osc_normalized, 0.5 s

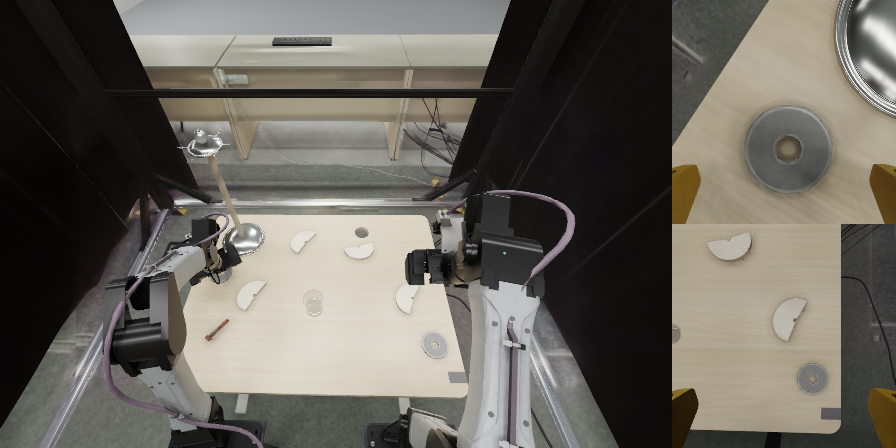R 270 -259 315, 47 2 -88, 2 -100 -1, 94. L 429 330 58, 39 26 -88, 56 -83 0, 94. Camera -43 -57 830, 64 2 -76, 2 -100 -1

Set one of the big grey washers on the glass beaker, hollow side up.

[0.000, 0.000, 0.000, 0.000, 0.000, 0.000, -1.00, 0.018, 0.010, -0.078, 0.000, -0.003, 0.007, -1.00]
